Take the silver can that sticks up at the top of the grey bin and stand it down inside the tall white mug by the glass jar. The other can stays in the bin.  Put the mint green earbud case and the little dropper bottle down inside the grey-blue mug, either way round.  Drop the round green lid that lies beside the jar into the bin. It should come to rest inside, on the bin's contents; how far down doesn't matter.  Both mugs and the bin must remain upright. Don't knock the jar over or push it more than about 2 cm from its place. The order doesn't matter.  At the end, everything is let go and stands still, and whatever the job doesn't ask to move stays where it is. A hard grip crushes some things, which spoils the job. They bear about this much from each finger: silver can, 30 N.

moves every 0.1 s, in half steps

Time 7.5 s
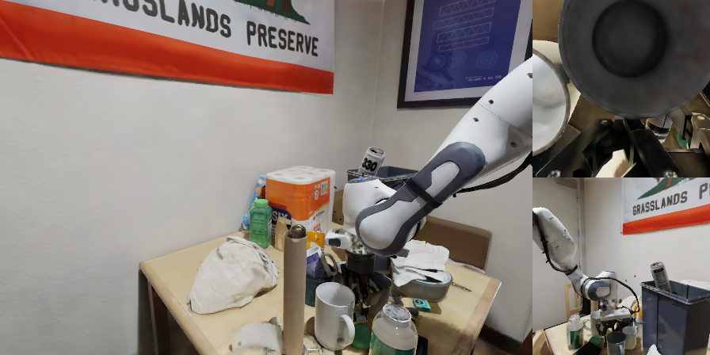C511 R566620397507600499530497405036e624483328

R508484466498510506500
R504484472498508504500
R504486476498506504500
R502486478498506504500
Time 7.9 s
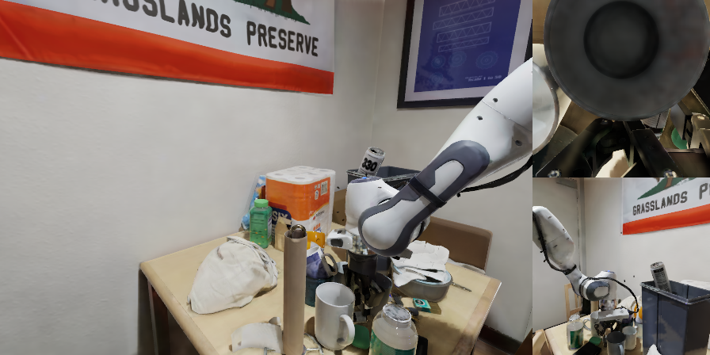C511 R567620396506600498528497404036e625482327

R502488478498506504500
R502488482
R502490486
R502494494
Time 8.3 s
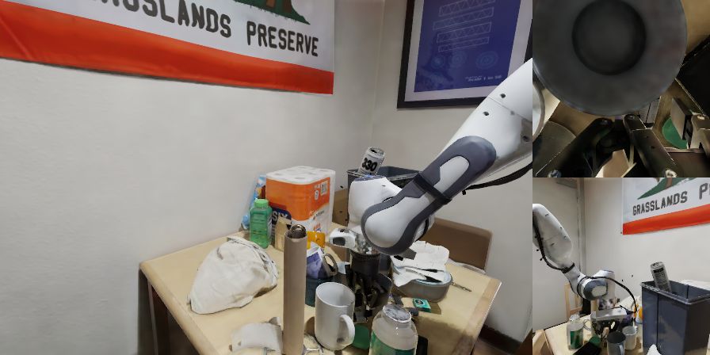C511 R567618393504600497526496404036e626481326

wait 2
R500504504
R500504506
R500504506
R500504506
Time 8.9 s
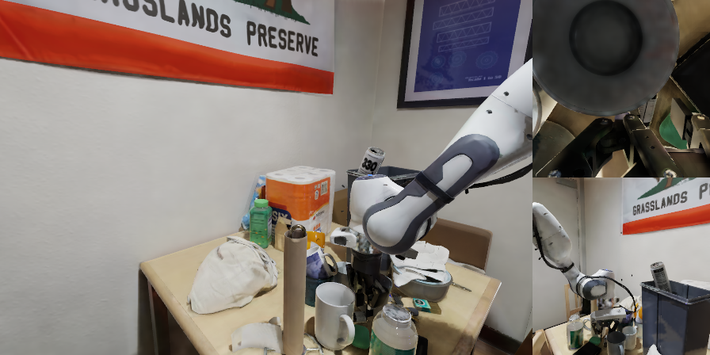C511 R567618393504600497526496403036e627480325

R498504504
R498504504
R498504502
R498504502
R498504502
R498504502
R498502504
R498502504
